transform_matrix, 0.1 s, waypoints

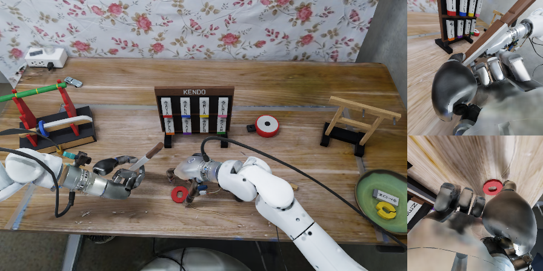R 427 36 23, -22 40 -89, -87 -49 -1, 67, tips 23 -121 250, 23 -201 249, 29 -143 144, 51 -138 138, 63 -148 117. L 470 151 117, 77 -62 -13, -60 -65 -47, 11, tips -39 158 225, -39 180 226, -14 157 133, 6 160 130, 24 168 117. Camera 32 -28 877, 57 0 -82, -1 -100 0
right matrix: 0.436 -0.873 -0.218 0.427 -0.775 -0.487 0.402 0.036 -0.457 -0.006 -0.889 0.023; gripper: 0.067; thumb: 0.023 -0.121 0.250; index: 0.023 -0.201 0.249; middle: 0.029 -0.143 0.144; ring: 0.051 -0.138 0.138; little: 0.063 -0.148 0.117
left matrix: -0.210 -0.596 0.775 0.470 -0.445 -0.647 -0.619 0.151 0.870 -0.475 -0.130 0.117; gripper: 0.011; thumb: -0.039 0.158 0.225; index: -0.039 0.180 0.226; middle: -0.014 0.157 0.133; ring: 0.006 0.160 0.130; little: 0.024 0.168 0.117

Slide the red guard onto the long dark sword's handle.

right matrix: 0.434 -0.873 -0.220 0.426 -0.777 -0.487 0.399 0.035 -0.455 -0.002 -0.890 0.012; gripper: 0.032; thumb: 0.027 -0.130 0.249; index: 0.026 -0.192 0.248
left matrix: -0.203 -0.597 0.776 0.470 -0.435 -0.655 -0.618 0.151 0.877 -0.463 -0.127 0.118; gripper: 0.000; thumb: -0.039 0.158 0.226; index: -0.039 0.179 0.226
